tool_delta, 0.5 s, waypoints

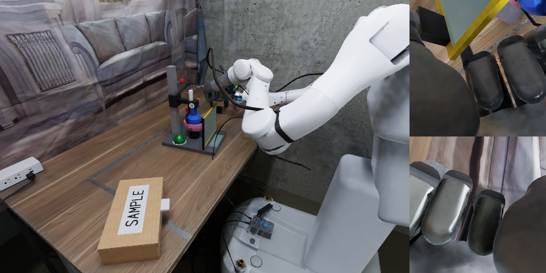R -6 358 1102, -83 -18 -53, 56 -39 -73, 94, tips -56 -109 234, -58 -224 233, -13 -140 136, 7 -140 130, 21 -146 122. L 61 392 926, -1 100 0, -86 -1 51, 52, tips -64 141 221, -66 204 221, -25 149 130, -6 151 126, 10 156 118. Camera 546, 0 51 86, 100 0 0

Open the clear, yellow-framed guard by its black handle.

L501498504501500500497t500500500i500501500
